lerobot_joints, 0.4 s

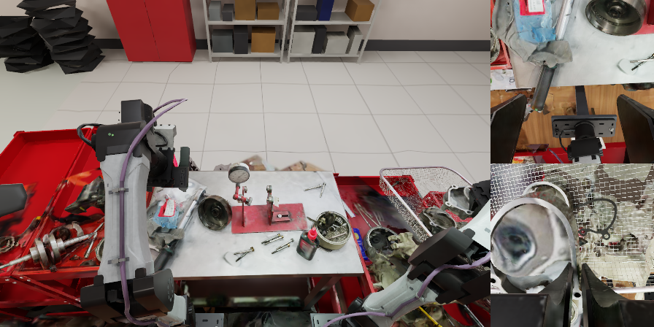R joints -50 101 122 -87 15 40, 212 -512 296, 5 -46 -89, -100 3 -7, 8. L joints 10 86 109 -88 6 10, 277 268 310, 44 -2 -90, -2 -100 1, 87. Camera -93 64 829, 65 0 -76, 0 -100 0
{"right_j1.pos": -49.5, "right_j2.pos": 101.3, "right_j3.pos": 121.6, "right_j4.pos": -87.1, "right_j5.pos": 15.2, "right_j6.pos": 40.2, "right_grip.pos": 9, "left_j1.pos": 10.1, "left_j2.pos": 86.3, "left_j3.pos": 109.2, "left_j4.pos": -87.5, "left_j5.pos": 5.6, "left_j6.pos": 9.7, "left_grip.pos": 100}

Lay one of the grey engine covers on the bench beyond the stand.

{"right_j1.pos": -39.4, "right_j2.pos": 96.6, "right_j3.pos": 121.9, "right_j4.pos": -88.3, "right_j5.pos": 15.0, "right_j6.pos": 48.1, "right_grip.pos": 0, "left_j1.pos": 10.1, "left_j2.pos": 86.3, "left_j3.pos": 109.2, "left_j4.pos": -87.5, "left_j5.pos": 5.6, "left_j6.pos": 9.7, "left_grip.pos": 100}
